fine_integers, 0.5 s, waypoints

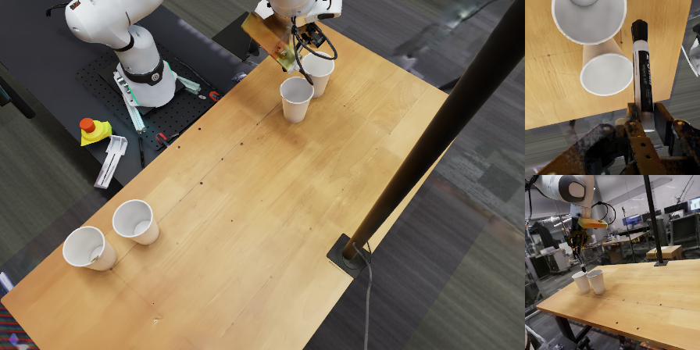R 397 261 239, -18 43 -88, -98 -1 20, 17. Camera 837 -277 893, -33 29 -90, 69 73 -2
39747,26147,23920,-20074,20805,6732,1694

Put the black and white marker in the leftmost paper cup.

40226,31734,24401,-21286,16647,7456,1
